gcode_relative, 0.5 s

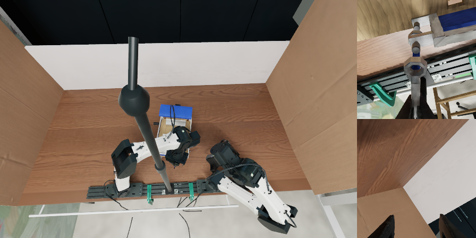R 139 -272 281, 78 -18 -60, 56 63 54, 42. L 98 -35 140, -25 11 -96, -41 -91 0, 4. Camera -149 -35 1010, 51 -3 -86, -5 -100 0

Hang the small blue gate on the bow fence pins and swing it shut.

T1 G91 G1 X0.0 Y0.0 Z0.0 A0.0 B0.0 C0.0 S41.8
T2 G91 G1 X-2.1 Y-3.5 Z-0.9 A-0.2 B-0.2 C-0.1 S0.0
